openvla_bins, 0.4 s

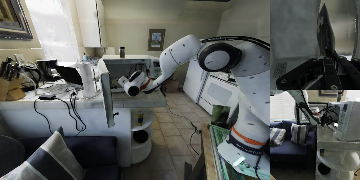R -93 -75 904, -26 -24 94, 2 97 25, 6. Camera 982, 2 -91 -41

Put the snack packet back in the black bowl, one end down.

140 128 89 130 130 119 0
